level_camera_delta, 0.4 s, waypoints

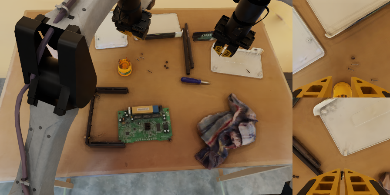R 238 480 393, -3 100 3, 83 4 -56, 3. L -23 475 450, 7 98 19, 91 1 -40, 22. Camera 562, 2 90 44, 100 -2 0

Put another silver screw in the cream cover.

R587519499504494497497 L523559495494488502501
